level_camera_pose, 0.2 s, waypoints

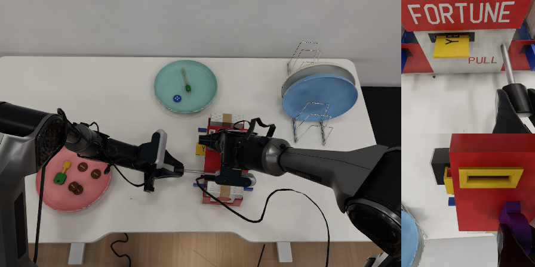R 83 697 328, 2 86 51, -100 -2 8, 14. L -44 787 284, 83 56 -6, -7 0 -100, 22. Camera 854, 2 90 44, 100 -2 0
R521674332502586551400498508014 L489697321583556494493500400022

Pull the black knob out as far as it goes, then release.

R522675332505587549400501508000 L485697321582557495493501400008
